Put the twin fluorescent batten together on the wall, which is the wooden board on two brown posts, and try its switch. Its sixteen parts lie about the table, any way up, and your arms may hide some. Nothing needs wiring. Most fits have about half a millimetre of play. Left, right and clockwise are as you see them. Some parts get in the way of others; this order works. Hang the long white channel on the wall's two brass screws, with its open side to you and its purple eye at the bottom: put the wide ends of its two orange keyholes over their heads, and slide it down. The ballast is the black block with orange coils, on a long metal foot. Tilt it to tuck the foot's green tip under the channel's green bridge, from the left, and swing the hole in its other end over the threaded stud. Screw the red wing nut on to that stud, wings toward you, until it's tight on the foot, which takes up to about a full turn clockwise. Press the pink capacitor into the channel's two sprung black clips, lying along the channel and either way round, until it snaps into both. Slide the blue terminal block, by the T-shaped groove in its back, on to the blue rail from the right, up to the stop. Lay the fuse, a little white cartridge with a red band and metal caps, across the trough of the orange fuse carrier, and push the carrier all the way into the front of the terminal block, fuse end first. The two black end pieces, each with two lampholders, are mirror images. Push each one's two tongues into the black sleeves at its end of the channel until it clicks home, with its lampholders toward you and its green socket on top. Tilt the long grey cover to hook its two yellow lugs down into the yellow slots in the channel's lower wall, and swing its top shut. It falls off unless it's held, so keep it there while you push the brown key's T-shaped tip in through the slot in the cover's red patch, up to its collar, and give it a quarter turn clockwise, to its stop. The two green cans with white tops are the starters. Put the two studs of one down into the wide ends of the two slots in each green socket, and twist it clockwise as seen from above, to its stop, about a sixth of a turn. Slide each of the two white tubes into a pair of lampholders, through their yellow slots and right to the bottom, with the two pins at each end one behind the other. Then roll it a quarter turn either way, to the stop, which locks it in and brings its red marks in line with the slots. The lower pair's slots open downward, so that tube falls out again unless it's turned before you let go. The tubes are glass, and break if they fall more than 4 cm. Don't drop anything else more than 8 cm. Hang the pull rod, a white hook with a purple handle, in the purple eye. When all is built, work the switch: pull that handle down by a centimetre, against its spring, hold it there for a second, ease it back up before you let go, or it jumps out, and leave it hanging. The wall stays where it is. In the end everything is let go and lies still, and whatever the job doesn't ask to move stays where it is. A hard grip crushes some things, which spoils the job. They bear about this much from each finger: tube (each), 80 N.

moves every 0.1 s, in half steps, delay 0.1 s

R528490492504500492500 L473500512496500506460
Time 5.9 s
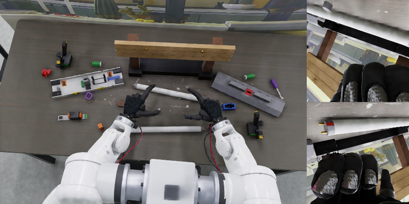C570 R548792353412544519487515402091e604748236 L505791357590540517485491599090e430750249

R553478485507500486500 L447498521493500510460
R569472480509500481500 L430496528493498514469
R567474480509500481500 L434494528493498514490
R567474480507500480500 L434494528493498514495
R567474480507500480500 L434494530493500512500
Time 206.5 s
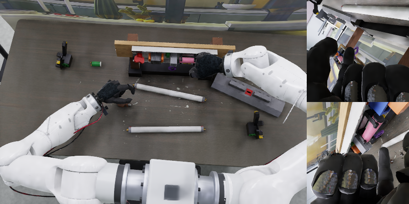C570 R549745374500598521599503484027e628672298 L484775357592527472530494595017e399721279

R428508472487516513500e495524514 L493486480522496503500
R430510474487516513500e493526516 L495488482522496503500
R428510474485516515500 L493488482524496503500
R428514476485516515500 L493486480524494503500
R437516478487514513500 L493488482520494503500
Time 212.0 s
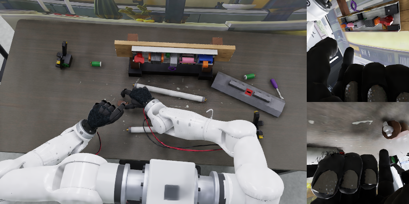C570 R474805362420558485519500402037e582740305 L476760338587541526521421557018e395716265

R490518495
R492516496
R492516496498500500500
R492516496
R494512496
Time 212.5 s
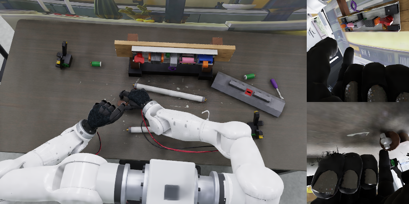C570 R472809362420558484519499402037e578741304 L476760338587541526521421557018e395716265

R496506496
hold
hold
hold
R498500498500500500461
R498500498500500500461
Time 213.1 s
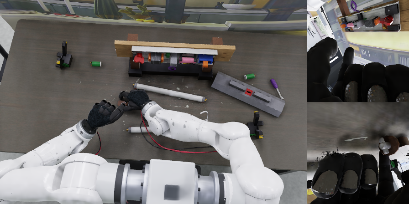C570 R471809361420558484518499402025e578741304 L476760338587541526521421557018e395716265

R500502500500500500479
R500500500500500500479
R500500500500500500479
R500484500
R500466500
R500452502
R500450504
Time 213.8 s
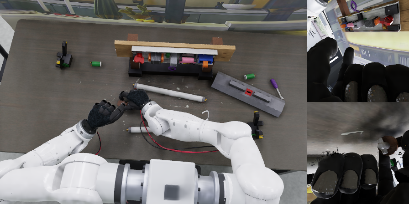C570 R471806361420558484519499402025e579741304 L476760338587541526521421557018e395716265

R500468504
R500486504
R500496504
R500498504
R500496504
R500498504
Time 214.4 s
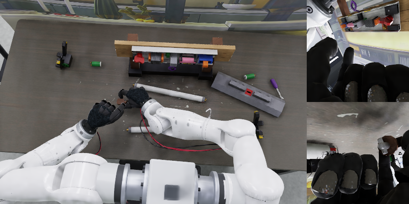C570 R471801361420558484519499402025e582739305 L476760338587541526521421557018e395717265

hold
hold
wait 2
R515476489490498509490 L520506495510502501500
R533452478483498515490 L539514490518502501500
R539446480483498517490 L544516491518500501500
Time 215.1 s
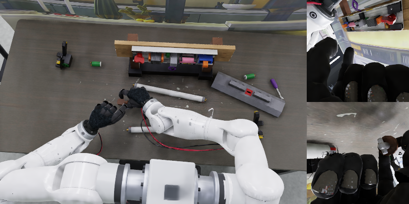C570 R473798360418554481519495402025e585738305 L479761338587541527522418553018e396718265

R535446474483496519490 L522508497510500499500
R536444472479496519490 L504500502
R537448476481498517490
R535446476483498519490
R536446474481498519490 Le505508490
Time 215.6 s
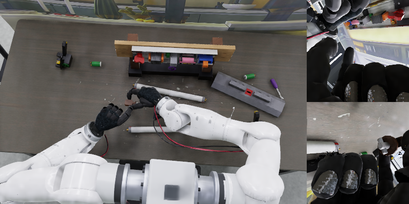C570 R483784353411534471524481405025e602735301 L483763337587539529522415548018e399724264

R537454476483498515490 Le505508488
R521470485490498509490e529498478
R515476485490498509490e521502479
R517476485491500511490
R519478487492500508490
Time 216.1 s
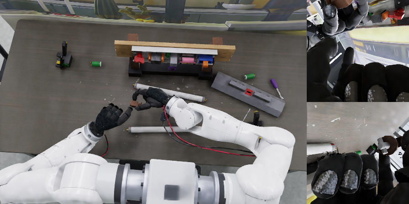C570 R489776349408522467527473408025e610733297 L483762337587539529522415548018e400725263

R513482487492498506490
R509484489492498504490
R510488493494500504490
R510488493496500504490 Le505508488
R510490491496500504490 Le505508486
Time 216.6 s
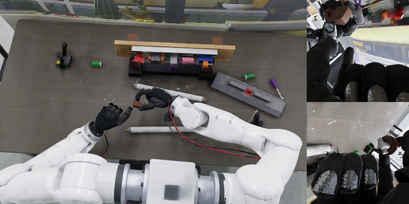C570 R492771347408516465529469409025e614732295 L483762337587539529522415548018e400725263

R510490491496498504490
R508492492
R504498496
hold
hold
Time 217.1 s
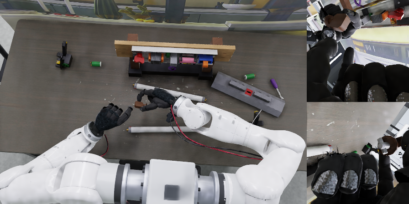C570 R494769346408513464530469410025e615731293 L483762337587539529522415548018e400726261

hold
hold
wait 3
L511510511506498502500
L519518521510496503500
L522518525510496503500
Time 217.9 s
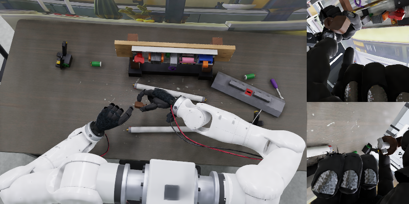C570 R494770346408513464530468410025e615731293 L484764338587539531523414546018e402728261

L511510517504498502500
L509506513502498502500
L511508513
L511508513504498500500
L509506512
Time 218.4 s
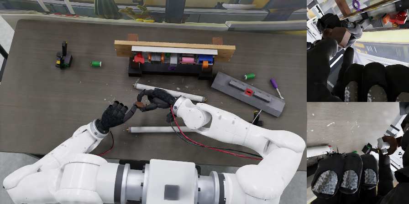C570 R494770346408513464530468410025e615731293 L488767342585540534523413544018e405733263

L509504510504500502500
L509504510
L509506512504498502500e518518497
L506504508e514516493
L500500504
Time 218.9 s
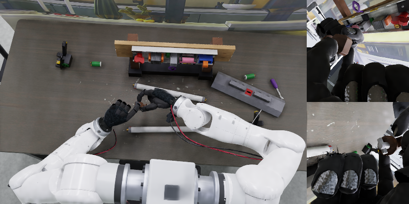C570 R494770346408513464530468410025e615731293 L490769344585540536524412541018e408736263

hold
hold
hold
L500500500500500500481
L500500500500500500481
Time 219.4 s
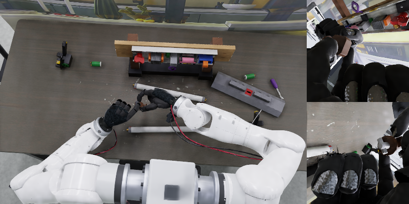C570 R494770346408513464530468410025e615731293 L490769344585540536524412541010e409737263

L498500502500500500495
L498500502500500500495
L498500502500500500495
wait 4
R500498502498500500518
R500498502498500500518
R500498500500500500515
hold
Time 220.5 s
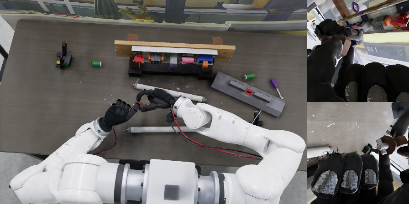C570 R494770346408513464531468410035e616731293 L490769344584540536524412541009e409737263

hold
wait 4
R515492509
R525484515
R527482516
R512488507
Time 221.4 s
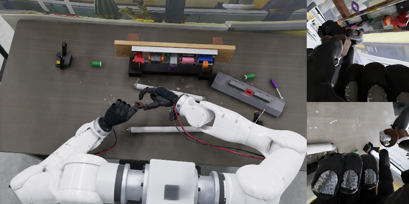C570 R497768348407513464530468410037e617729293 L490769344585540536524412541009e409737263

R510492507
R510490505
R512490507
R510490505
R510492505
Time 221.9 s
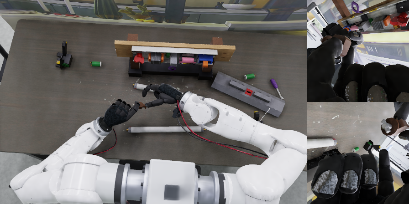C570 R500766350407513464530468410037e619727293 L490769344585540536524412541009e409737263

R512492505
R510492505
R504494504
hold
hold
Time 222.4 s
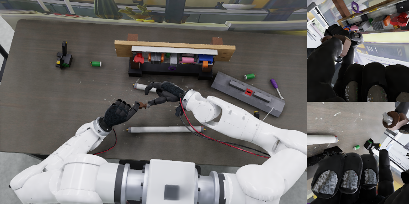C570 R502764351407513464530468410037e621725292 L490769344585540536524412541009e409737263

hold
R525498482501500488493
R552496469504498474493
R546494473505498476500
R542492471507498476500
R554494465506496470500
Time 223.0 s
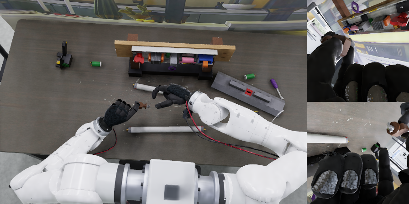C570 R511764346411530464525466409033e628718288 L490769344585540536524412541009e409737263

R546494471505498478500
R545494475505498476500
R556500469504498468500
R543494477505500478500
R545496481507500478500
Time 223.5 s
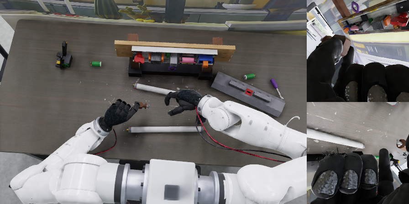C570 R524763339421551465518465408033e635709283 L490769344585540536524412541009e409737263

R561502480506500468500
R543500487505500478500
R540502494505500478500
R558508497506502466500
R570508504508504461500
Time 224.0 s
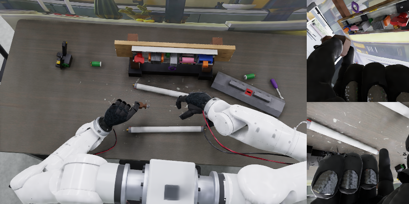C570 R536764337435569468510466407033e638703279 L490769344585540536524412541009e409737263

R568510506508504463500e505490490
R569514510508506463500e502496496
R567514512506508464500
R539508508503504478500
R537508512503504480500
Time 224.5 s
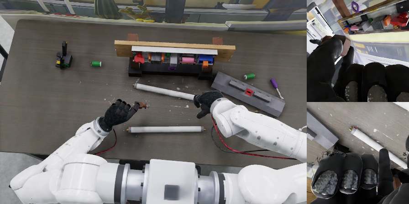C570 R554767339460588476494471404033e639700278 L490769344585540536524412541009e409737263

R553514519506504470500
R539512514505504478500
R537514514503504478500
R553518523504506470500
R539514520503506478500
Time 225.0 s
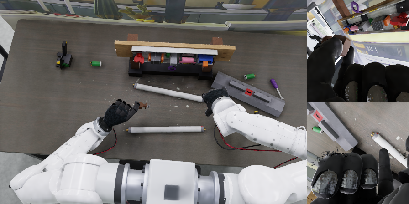C570 R565769344480596481485478404032e638700281 L490769344585540536524412541009e409737263

R539516522503506478500e491516515
R552520531504508472500e487520519
R539520522503506478500
R536520526501506480500
R544524537502508474500
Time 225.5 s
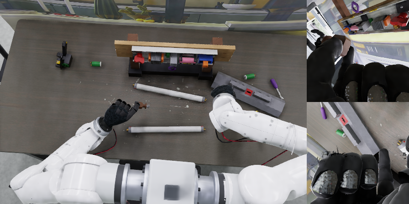C570 R576773350500599485476485404032e635703286 L490769344585540536524412541009e409737263

R542522540503508476500
R538524540501508478500
R543526548501508476500e474524532
R543528552500508474500e472528532
R541530550501510476500
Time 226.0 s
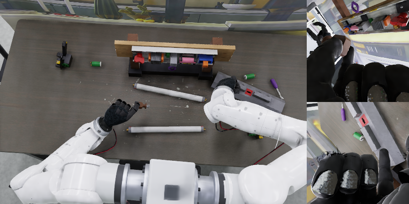C570 R588779362523596486466495406032e629706295 L490769344585540536524412541009e409737263

R539528554501510476500
R539528552501510478500
R528520536501506484500
R524516529499506486500
R522516529499506486500
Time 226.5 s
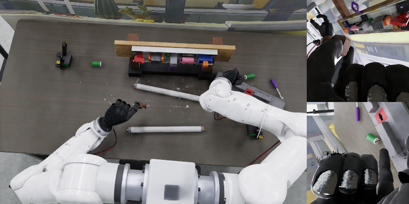C570 R595784373536592485460501408032e622710302 L490769344585540536524412541009e409737263

R520514529501504488500
R517512521499504490500
R515510517500502492500
R511510513500502494500
R509510512500502494500
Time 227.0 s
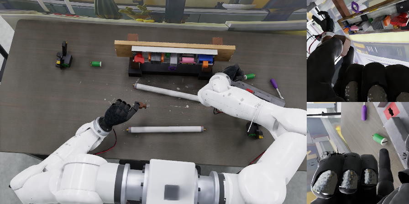C570 R599786379544589484457505410032e617712306 L490769344585540536524412541009e409737263

R507508510
R509508510500502494500
R509508510500502494500
R504508506
R504506502
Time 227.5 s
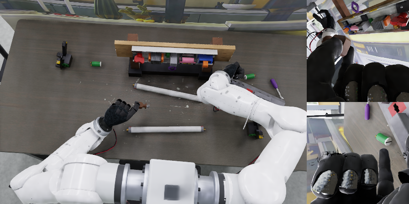C570 R601787382547587483456507411032e615713308 L490769344585540536524412541009e409737263

R500504500
R498504498
R498504498
hold
hold
hold
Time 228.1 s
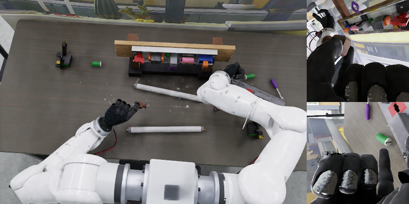C570 R601788382547587483456507411032e614714308 L490769344585540536524412541009e409737263

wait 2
R510516497
R518530495
R521534491
R516520493
R512516495
R512516495
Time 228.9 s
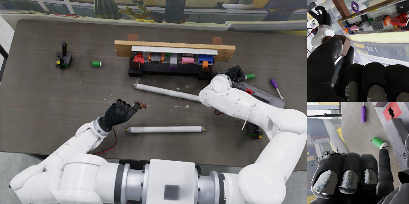C570 R604793381547586483456507410032e615716307 L490769344585540536524412541009e409737263

R512516493
R512514495
R510514497
R512514497
R510512495
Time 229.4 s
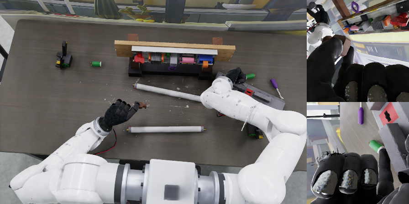C570 R607797380548586483456507410032e615717306 L490769344585540536524412541009e409737263

R506508498
R504504498
R504502498e502508494
hold
R504502498
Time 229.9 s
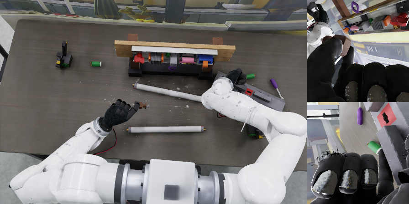C570 R607798380548587484456507410032e615718305 L490769344585540536524412541009e409737263

R504502498
R504502498
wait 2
R502502498500500498469
R502502498500500498469
R500500500500500500489
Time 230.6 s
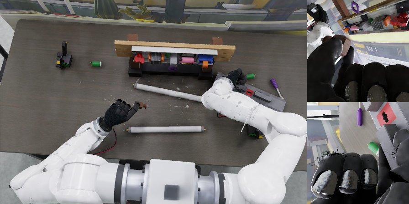C570 R607799379548586484456507410015e615718305 L490769344585540536524412541009e409737263

R500498500500500500489
R500498500500500500489
R500482500
R500464500
R500452506
R498450506
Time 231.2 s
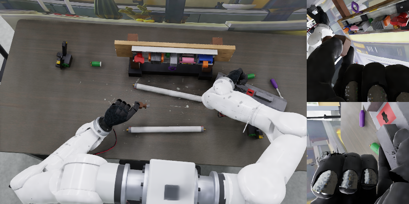C570 R608795379548586483456506410015e616717305 L490769344585540536524412541009e409737263

R500468504
R500486504
hold
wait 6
R536474492500500502490
R573450484498500504490
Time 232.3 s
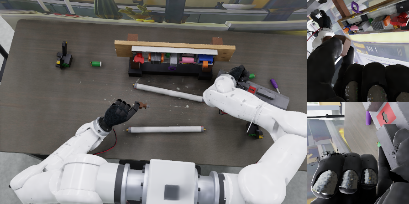C570 R609789379547586483457506410015e621712302 L490769344585540536524412541009e409737263

R556422471497502512490
R510410463495500518490
R464406462497496522490
R448408461495498522490
R435410460495496524490
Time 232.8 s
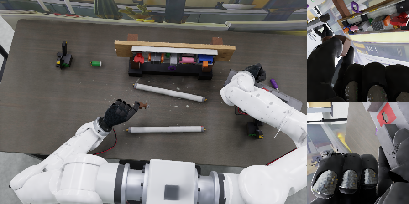C570 R612768368534591477456494410015e633701292 L490769344585540536524412541009e409737263

R438408462495496524490
R441410459495498522490
R442410463497498522490
R440410462495496522490
R440410462495496522490
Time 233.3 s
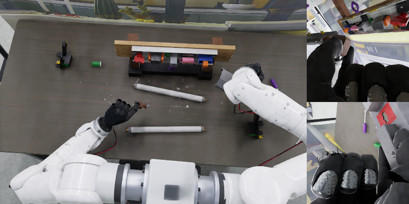C570 R598749358517595472460481411015e636695287 L490769344585540536524412541009e409737263

R435422460496494528490
R431434458496492532490
R434468464496490532490
R434496472496488532490
R461508480495494520490e507490486
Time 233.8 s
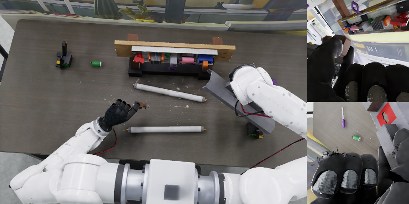C570 R581735348494594467473466410015e638691285 L490769344585540536524412541009e409737263

R469530492499496514490e504494492
R466550498499494514490
R463562490495492514490
R477542491495494510490
R482536495496496508490
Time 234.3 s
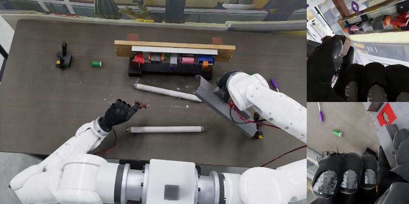C570 R572744346483592464484462409015e638692283 L490769344585540536524412541009e409737263

R482534499498496506490
R484536497496496506490
R486528499496498506490
R488524499
R488518499498498504490
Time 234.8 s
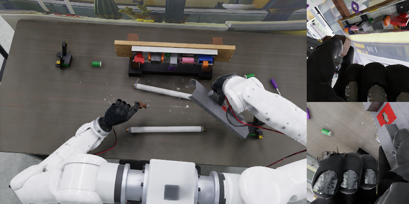C570 R569751346479590462489460409015e638694283 L490769344584540536524412541009e409737263

R490516499
R494516498
R492518498498498504490
R490516499
R496512498
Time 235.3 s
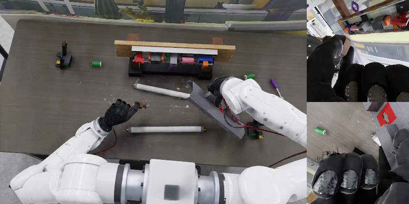C570 R566754346477590462491459409015e638695283 L490769344584540536524412541009e409737263

R498506500
hold
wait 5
R492498470500500502490
R486496441498500504490
R483494425498498504490
